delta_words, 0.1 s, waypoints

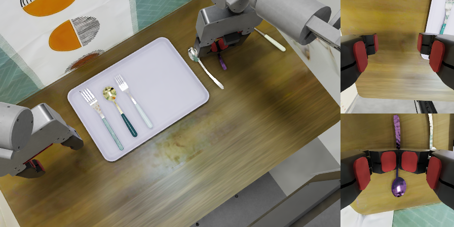R 156 1030 479, -3 100 7, -96 0 -29, 1. L -310 924 116, 0 100 0, 83 0 56, 106. Camera 1032, 0 97 25, 100 0 0

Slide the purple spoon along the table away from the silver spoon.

R down 2 near 1 tipaway 0 close 1 L right 0 tipaway 0 open 1
